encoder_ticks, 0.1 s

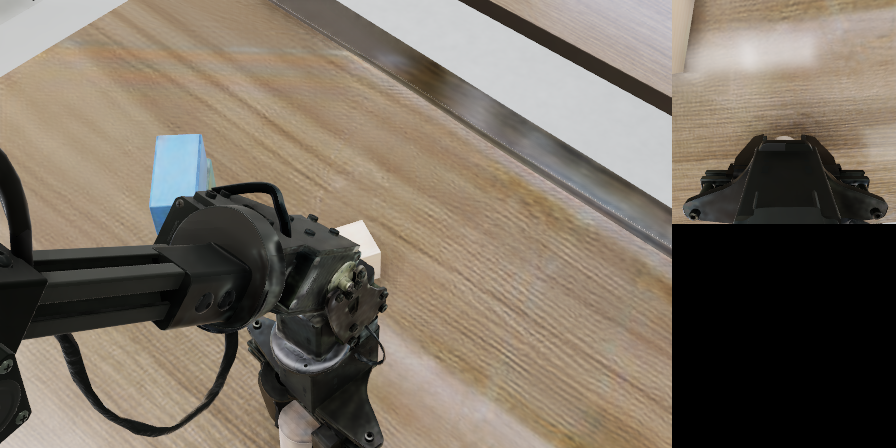R joints 6 2 40 1 47 9, 247 27 37, 1 0 -100, -9 -100 0, 28. Camera 42 -189 596, 45 43 -78, 69 -72 0
2115,2070,2498,2056,2579,2154,28

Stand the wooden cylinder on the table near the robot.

2115,2084,2504,2052,2564,2158,17
